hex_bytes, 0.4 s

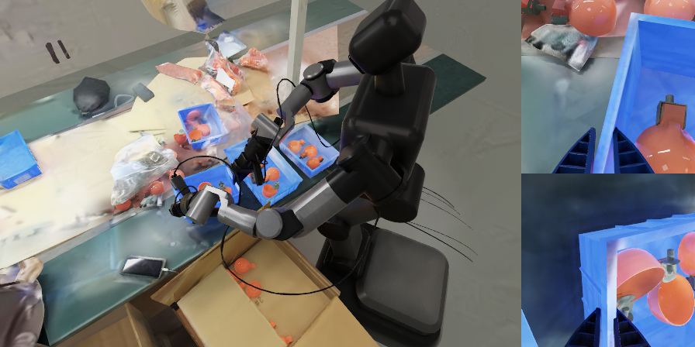R -103 1055 726, -46 86 -22, -78 -51 -37, 9. L -318 1055 617, -51 74 44, 74 12 66, 13. Camera 1148, 0 81 59, 100 0 0

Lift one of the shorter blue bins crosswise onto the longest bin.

7F97F87918078087EDFFF8308267938188137EAFFF
